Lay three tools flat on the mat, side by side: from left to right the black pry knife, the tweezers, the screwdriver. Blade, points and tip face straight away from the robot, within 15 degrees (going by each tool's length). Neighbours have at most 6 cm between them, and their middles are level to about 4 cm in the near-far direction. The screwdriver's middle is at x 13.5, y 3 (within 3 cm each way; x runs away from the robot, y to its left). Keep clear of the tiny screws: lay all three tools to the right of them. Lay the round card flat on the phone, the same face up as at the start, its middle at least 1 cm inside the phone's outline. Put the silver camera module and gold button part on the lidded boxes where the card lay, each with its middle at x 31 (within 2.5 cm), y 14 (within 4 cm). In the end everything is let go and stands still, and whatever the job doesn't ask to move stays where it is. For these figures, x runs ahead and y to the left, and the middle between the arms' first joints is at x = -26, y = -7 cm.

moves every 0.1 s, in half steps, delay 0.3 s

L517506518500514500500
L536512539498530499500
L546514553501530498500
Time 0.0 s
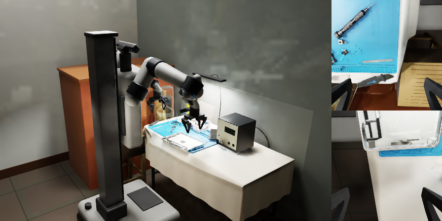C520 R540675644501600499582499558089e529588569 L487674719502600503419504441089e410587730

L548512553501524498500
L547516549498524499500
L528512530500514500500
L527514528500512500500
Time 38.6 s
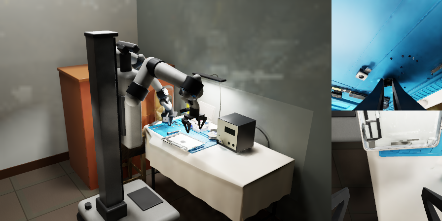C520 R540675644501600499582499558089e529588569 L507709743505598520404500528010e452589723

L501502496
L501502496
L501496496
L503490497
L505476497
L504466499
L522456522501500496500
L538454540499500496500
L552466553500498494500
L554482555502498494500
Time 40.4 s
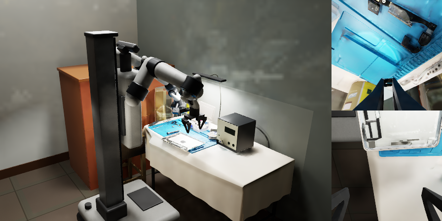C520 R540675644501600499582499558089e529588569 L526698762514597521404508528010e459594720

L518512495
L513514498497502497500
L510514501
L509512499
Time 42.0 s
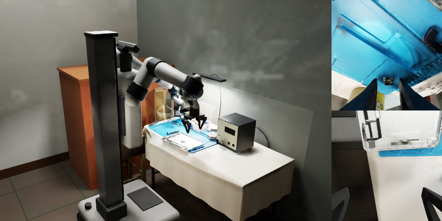C520 R540675644501600499582499558089e529588569 L531705767516596521405510528026e469605715

hold
hold
hold
hold
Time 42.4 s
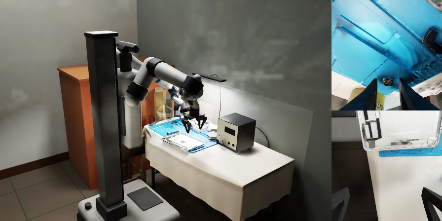C520 R540675644501600499582499558089e529588569 L531705767516596521405510528026e469605715

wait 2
L500498500
L498494499
L499492497
L497488503
L494482506
L492480506
L486478498501508503500
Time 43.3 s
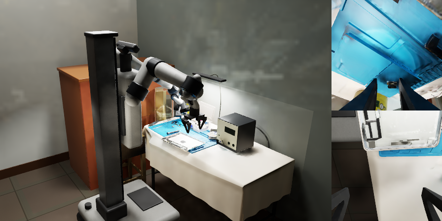C520 R540675644501600499582499558089e529588569 L532705765518596520405511529026e467604716

L481478488503520505500
L472480470502528507506
L466484457502532507506
L461488452503532505500
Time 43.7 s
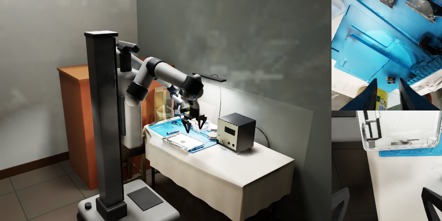C520 R540675644501600499582499558089e529588569 L530702763517597519406510533026e464600718

L460488454503530503500
L472488470504520501500
L474492470504520501500
L472494464503524503500
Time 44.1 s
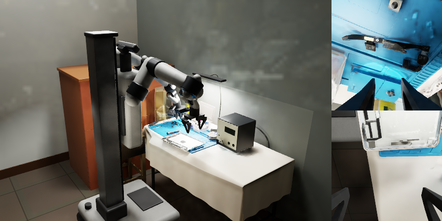C520 R540675644501600499582499558089e529588569 L523701752516597515416506554032e458592720

L472498464501522503500
L482498477504520501500
L484502484504518501500
L488504486502516501500
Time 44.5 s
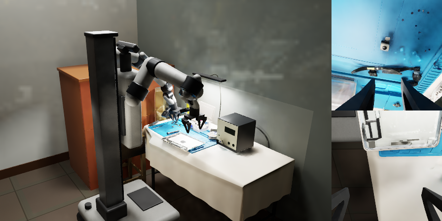C520 R540675644501600499582499558089e529588569 L516701742516598513426504567032e454586721

L491502489502512501500
L494500494504510501500e487500506
L497504497502512501500e491506508
L497508503502512501500
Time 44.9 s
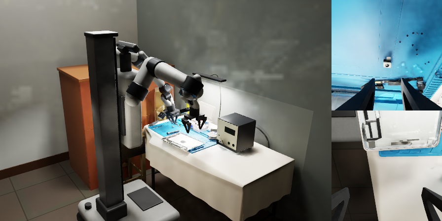C520 R540675644501600499582499558089e529588569 L513702738517598512434502575032e453585721

L489514501501512504500
L492512506501512503500
L499512502501514503500
L497510503501510503500
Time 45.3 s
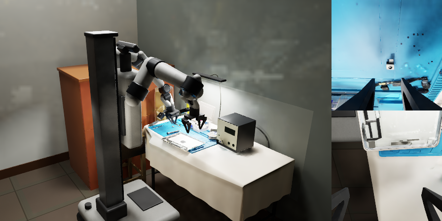C520 R540675644501600499582499558089e529588569 L513702736518598512441502580032e453585722

L497506501501506503500
L496504505
L498502506
L498502506
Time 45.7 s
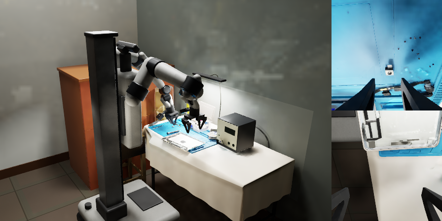C520 R540675644501600499582499558089e529588569 L512704736519598511446501584032e454586721

L496502505
L496500505
L496500505
L498500506
L498500506
L498500506
L498500506
L498500506
L498500506
L498500506
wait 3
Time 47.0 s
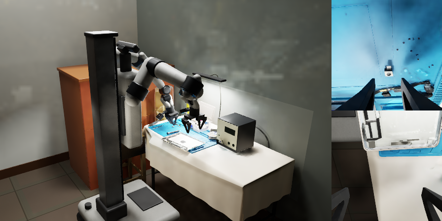C520 R540675644501600499582499558089e529588569 L512704736518598511447500585032e454586721

hold
L500508500
L500514500
L503516499500502500500
L504514499
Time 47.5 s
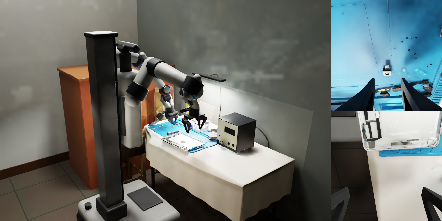C520 R540675644501600499582499558089e529588569 L512704737518598511447500585032e454587721

L503508499
L502508501
L504508501
L504510501
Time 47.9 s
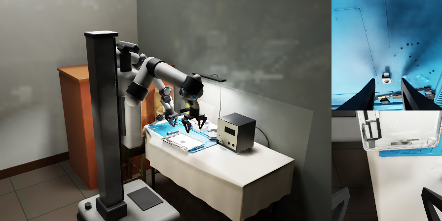C520 R540675644501600499582499558089e529588569 L512707737517598511448499586032e455589721

L504506499501500498495
L504502499501500498495e494506506
L504502499501500498490
L498502499500498500490
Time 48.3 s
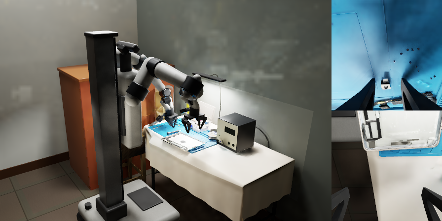C520 R540675644501600499582499558089e529588569 L511709737517598511448499586031e455590721

L496502501500500500490
L496500499500500500491
L498500499500500500493
L498500499500498500495
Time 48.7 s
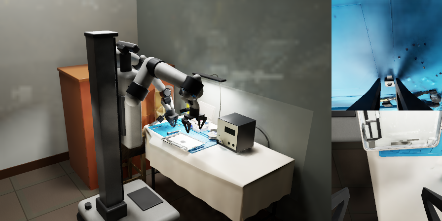C520 R540675644501600499582499558089e529588569 L513709737518598511449500586016e455591722

L498500499500498500495
L498500499500500500495
L498502499500500500505
hold
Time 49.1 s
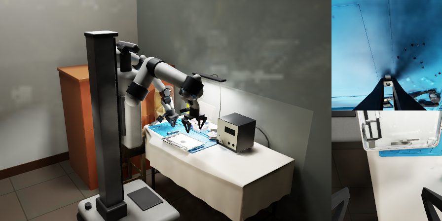C520 R540675644501600499582499558089e529588569 L513709737518598511449500586010e455591722

hold
hold
hold
L498494499
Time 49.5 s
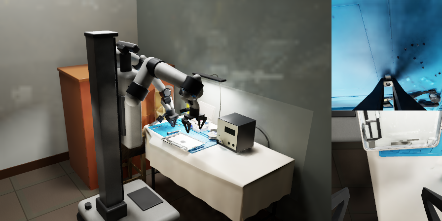C520 R540675644501600499582499558089e529588569 L513709737518598511449500586010e455591722

L498488499
L500476500500496500500
L503468503
L517458518501482498500
L526456531499468496500
L543464543499466496500
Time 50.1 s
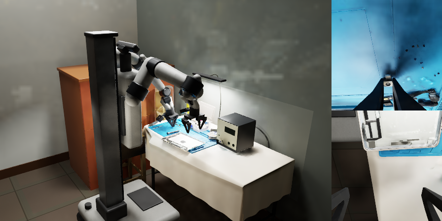C520 R540675644501600499582499558089e529588569 L512707736518598510448501585010e454589722

L547478557501468496500
L536488545501478496500
L533502528496478499500
L543504537497468497500
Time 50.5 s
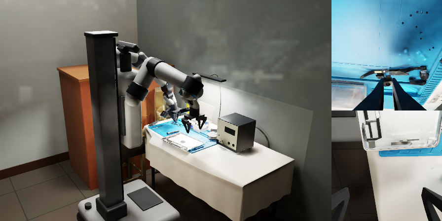C520 R540675644501600499582499558089e529588569 L519699743518597514432503573010e454588722

L534500530499478497500
L528502524499480497500
L531506527499474497500
L527504521499480497500
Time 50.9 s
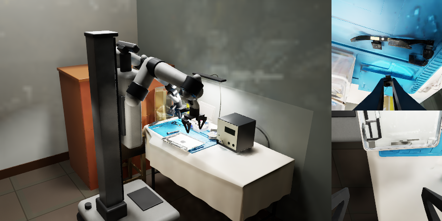C520 R540675644501600499582499558089e529588569 L527699752518597516419505559010e458593721

L523508514499480497500
L522510518499476496500
L520508517499478496500
L511504510499488497500
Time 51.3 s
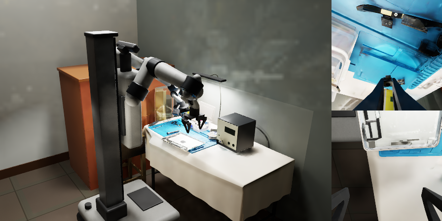C520 R540675644501600499582499558089e529588569 L531700757517597518412507546010e462597719

L510506508501490498500
L508508507501490498500
L509510505501490498500
L509508505501490498500
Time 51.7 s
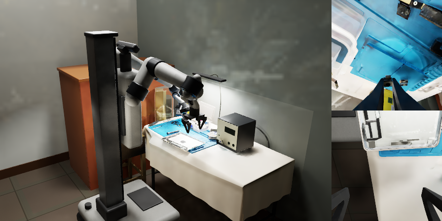C520 R540675644501600499582499558089e529588569 L534701760517597519407509535010e465600718

L507504504501492498500
L505506504
L503506505
L502508501
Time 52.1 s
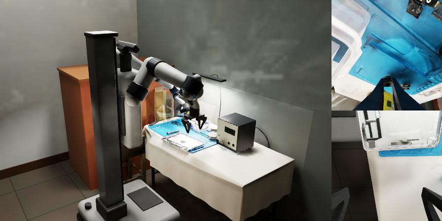C520 R540675644501600499582499558089e529588569 L535704760517596520405510530010e467603717

L504504499500500500516
L504498501500500500516
L502498501500500500510
hold
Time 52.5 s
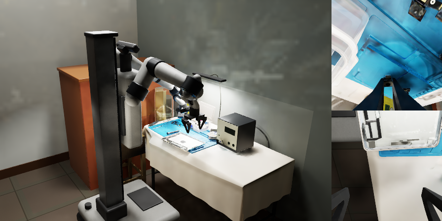C520 R540675644501600499582499558089e529588569 L535705761516596521405510528012e467604716

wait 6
L503496499
L501492498
L499490497
L501488498
L496482505
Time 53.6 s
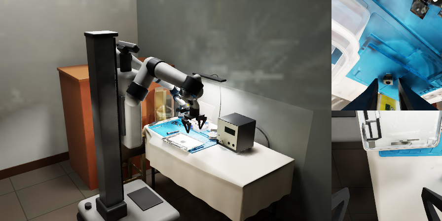C520 R540675644501600499582499558089e529588569 L535705761517596520405510528024e468604716

L496480505
L479478501499502502522
L462476500499504504522
L439480506498504506511
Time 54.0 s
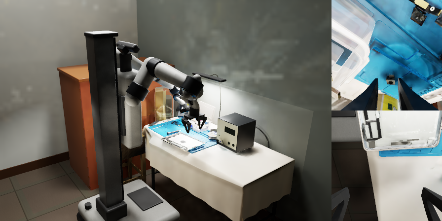C520 R540675644501600499582499558089e529588569 L535703759517597519405511529024e466602717

L430484507498504506500
L439490507498504506500
L442492504497504503500
L435494498495504503500
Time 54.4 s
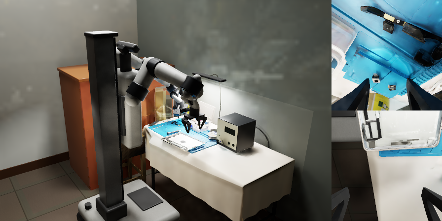C520 R540675644501600499582499558089e529588569 L527700757514598516406508533045e459596721

L427496497494504504500
L427494499496504505500
L429494498494506504500
L432496497494506504500
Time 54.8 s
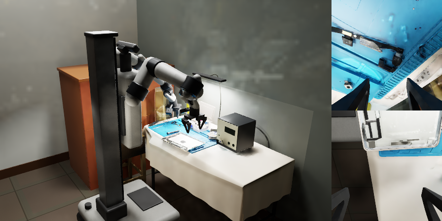C520 R540675644501600499582499558089e529588569 L514700757510599513407505536045e451591724

L427496499496506505500
L426496495496506505500
L430496496495506503500
L460496500e469492505
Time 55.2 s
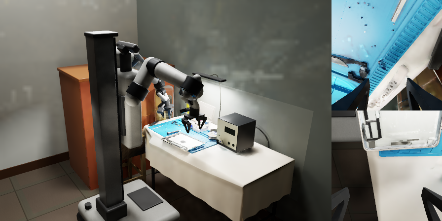C520 R540675644501600499582499558089e529588569 L499700756507599509408503540045e444587726

L466502500497502501500
L464508495497504503500
L457512490496504505500
L462510494497504503500
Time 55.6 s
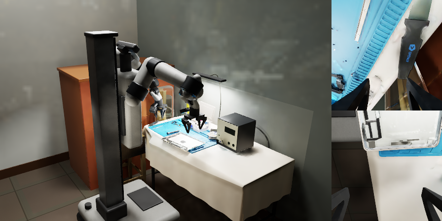C520 R540675644501600499582499558089e529588569 L488699756505600506410502543045e437584727

L473508493
L482504496
L489510496497502501500
L493514496495504503500
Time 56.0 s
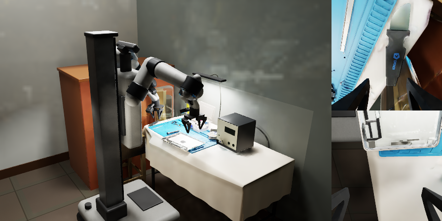C520 R540675644501600499582499558089e529588569 L482701755503600505411501546045e435584727

L492516498
L498512499497502501500
L500510500
L498510499497502501500
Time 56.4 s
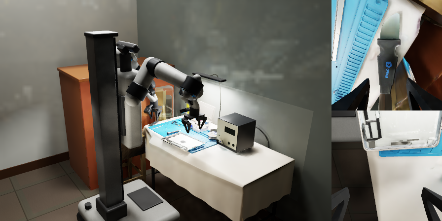C520 R540675644501600499582499558089e529588569 L479703755501600502412500548045e435585727

L499510497
L500506500
hold
hold
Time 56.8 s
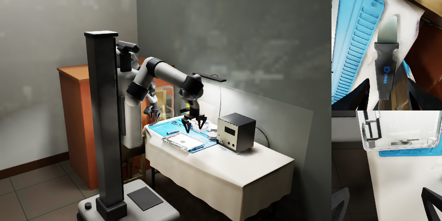C520 R540675644501600499582499558089e529588569 L478705755500600501413500549045e436586728

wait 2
L502508501502504501500
L503514499
L501514496501502503500
L501512498501502503500
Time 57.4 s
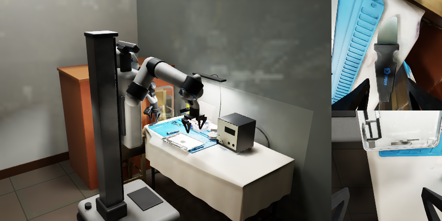C520 R540675644501600499582499558089e529588569 L478706755500600501413500549045e436587728

L501508503
L502508501
L502510501
L503510503
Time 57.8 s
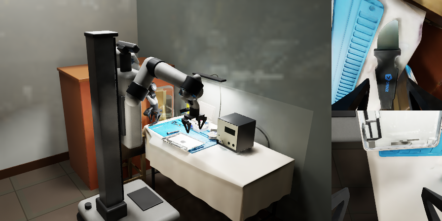C520 R540675644501600499582499558089e529588569 L478708754499600500414499551045e438589728

L501508503502500501495
L501504504502500501495
L501500504502500501490
L498500506502500501490
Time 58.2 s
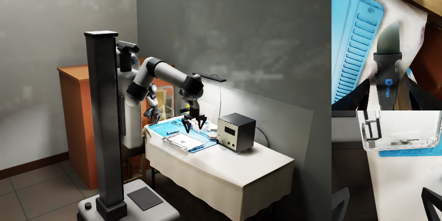C520 R540675644501600499582499558089e529588569 L478710753498600500414498551044e438590728

L499500504502500501490
L499502502502500501490
L499502502502500501490
L499500502500500500490
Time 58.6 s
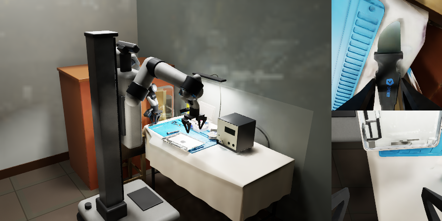C520 R540675644501600499582499558089e529588569 L479710754498600501414498552030e439590728

L499500502500500500495
L499502504502498501495
L502502501502500501495
L501502498500500500505
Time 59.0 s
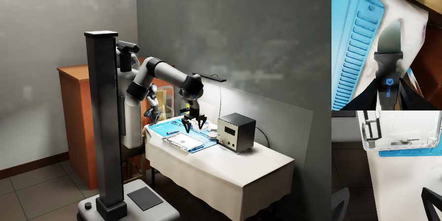C520 R540675644501600499582499558089e529588569 L479710754498600501414498552026e439590728

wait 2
L500494500
L500488500
L503468497494490498500
L507452492487482496500
L523456476485478495500
L537468457484476497500
L539478450484482497500
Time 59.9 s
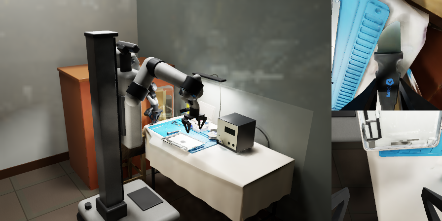C520 R540675644501600499582499558089e529588569 L479707753499600497412500548026e438589728

L538486454486484498500
L544492449485482499500
L550494443484480499500
L534496461490488499500
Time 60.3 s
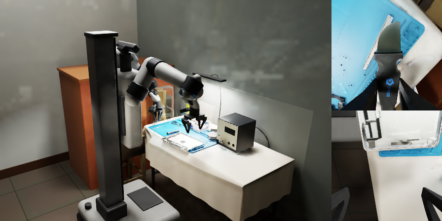C520 R540675644501600499582499558089e529588569 L485701745502599486406507534026e436586728

L526502458487488500500
L537500451483480501500
L541498446483482501500
L535498450480480504500
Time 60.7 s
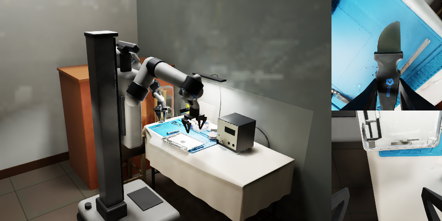C520 R540675644501600499582499558089e529588569 L494699736506597477403511522026e438587728

L528498459477476505500
L516502476484484503500
L502504494491450520500e482502505
L497502501490412537500
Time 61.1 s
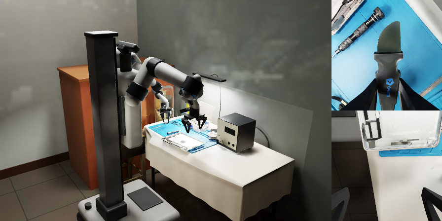C520 R540675644501600499582499558089e529588569 L502699726509593465401512505026e439589728

L493496496486402542500
L492498499488404544500
L498494499490404543500
L503492497491404541500
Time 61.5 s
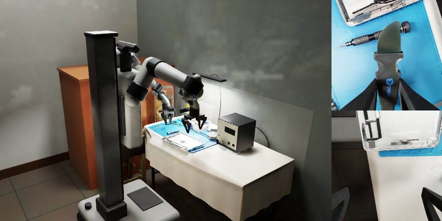C520 R540675644501600499582499558089e529588569 L503700724511592461409494460026e438590729

L503496490489406541500
L499502489486404542500e513542506
L491508495488402544500e508554507
L487510494488404544500
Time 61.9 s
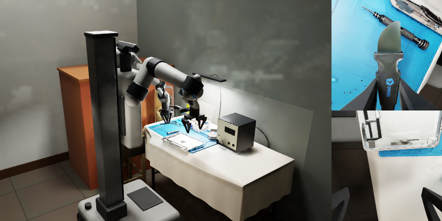C520 R540675644501600499582499558089e529588569 L503698725511592462465468412026e439591729

L487522494498438527500
L493528496506474506500
L499524497509486499500
L495520496508488501500
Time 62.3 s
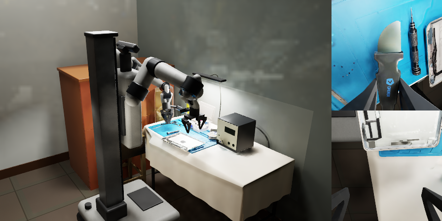C520 R540675644501600499582499558089e529588569 L503699725511592463537462415026e441599730

L496516499509488499500e503488497
L496512494507490498500e506482496
L504504499507492498500
L513496504505492497500
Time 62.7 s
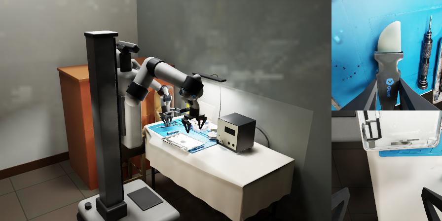C520 R540675644501600499582499558089e529588569 L503704725514595471548468418026e441601730

L504502495503496499500
L502506494
L499506496500498500500e513488494
L497506495500498500514e513488494
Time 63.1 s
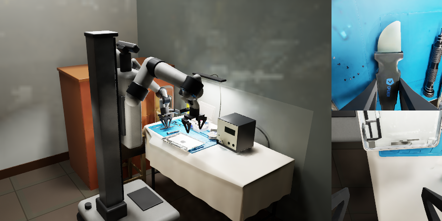C520 R540675644501600499582499558089e529588569 L503706725516596476553471420026e441599729

L504496499501500498512
L504496499501500498508
hold
hold
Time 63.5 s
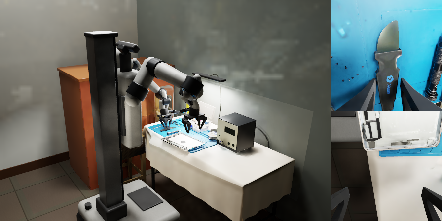C520 R540675644501600499582499558089e529588569 L502708725516596477554472420033e442599728

hold
hold
hold
hold
hold
